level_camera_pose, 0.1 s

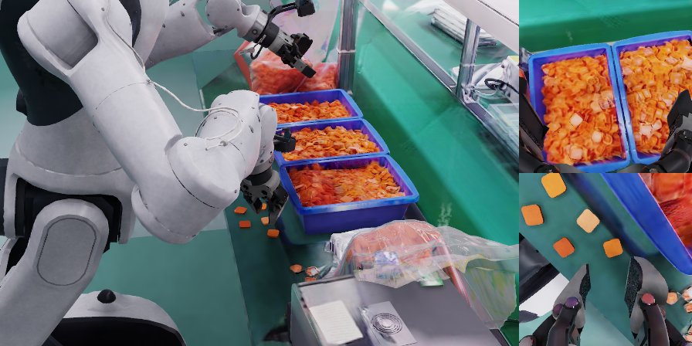R 15 729 1096, 18 94 31, 88 -1 -48, 36. L 119 573 1476, 82 58 6, 5 3 -100, 121. Camera 787, 0 51 86, 100 0 0
R504682524518594531588499452036 L530643619582558506505503400121

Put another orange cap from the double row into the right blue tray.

R504686524517594531588500453037
